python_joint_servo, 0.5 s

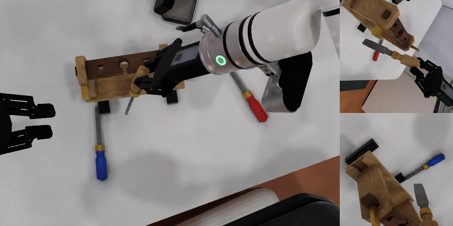R joints 84 56 -172 -112 -109 -14 60, 345 3 254, 28 59 -76, -65 70 30, 25. L joints -47 -71 106 39 -133 -109 -25, 315 151 352, -22 -87 -44, 46 -49 74, 29. Camera 163 46 923, 17 -7 -98, -41 -91 0
right.servo_j([1.469, 0.978, -2.996, -1.955, -1.905, -0.251, 1.049])
right.gripper.move(0.025)
left.servo_j([-0.827, -1.235, 1.845, 0.680, -2.321, -1.901, -0.433])
left.gripper.move(0.029)

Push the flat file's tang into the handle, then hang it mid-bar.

right.servo_j([1.533, 1.149, -2.777, -1.616, -1.239, -0.653, -0.127])
right.gripper.move(0.000)
left.gripper.move(0.030)
